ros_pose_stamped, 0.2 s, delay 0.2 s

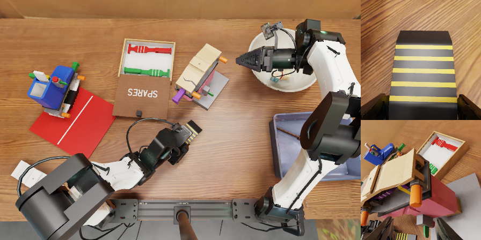R 442 -170 206, 20 91 -36, 58 -41 -70, 39. L 232 14 23, 50 -50 -71, -70 -71 0, 55. Camera 55 23 816, 30 -1 -95, 0 -100 1
right_pose: {position: {x: 0.4416, y: -0.1696, z: 0.2064}, orientation: {x: -0.799, y: -0.205, z: -0.254, w: 0.505}}
right_gripper: {position: 0.0386}
left_pose: {position: {x: 0.2316, y: 0.0138, z: 0.0229}, orientation: {x: 0.855, y: -0.348, z: 0.355, w: 0.147}}
left_gripper: {position: 0.0554}

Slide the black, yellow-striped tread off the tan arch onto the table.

right_pose: {position: {x: 0.4416, y: -0.1697, z: 0.2065}, orientation: {x: -0.799, y: -0.205, z: -0.254, w: 0.504}}
right_gripper: {position: 0.0384}
left_pose: {position: {x: 0.2310, y: 0.0144, z: 0.0223}, orientation: {x: 0.855, y: -0.348, z: 0.354, w: 0.147}}
left_gripper: {position: 0.0804}
